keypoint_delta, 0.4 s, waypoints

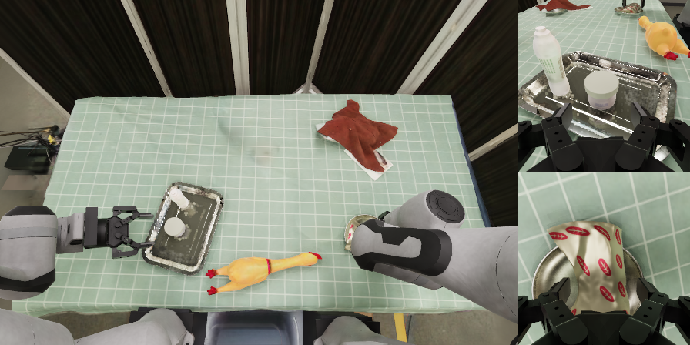R 333 820 111, -3 100 -7, -33 -7 -94, 77. L -306 791 144, 85 50 16, 18 0 -98, 68. Camera 848, 0 93 37, 100 0 0

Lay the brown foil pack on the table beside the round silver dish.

R500505501486496463512502538 L500500500500500500500500500
